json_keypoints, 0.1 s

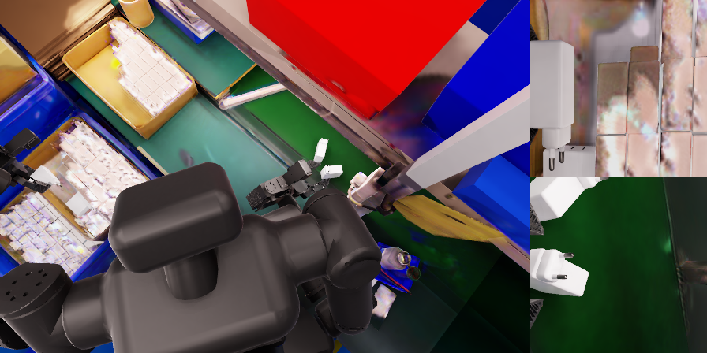R 208 -341 67, 19 -82 -54, -97 -23 0, 51. L 424 532 51, 0 0 -100, -83 -56 0, 63. Camera 2 -98 1056, 24 -7 -97, -26 -97 0
{"right": {"points": [185.0, -242.3, 131.4, 242.4, -332.8, 66.8, 173.5, -348.7, 66.6]}, "left": {"points": [423.1, 532.0, 170.7, 389.2, 509.1, 50.5, 457.9, 555.3, 50.8]}}

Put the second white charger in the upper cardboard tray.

{"right": {"points": [185.2, -242.8, 131.5, 242.4, -333.4, 67.1, 174.1, -349.2, 66.8]}, "left": {"points": [426.2, 530.8, 139.4, 397.7, 511.5, 19.3, 455.6, 550.5, 19.6]}}
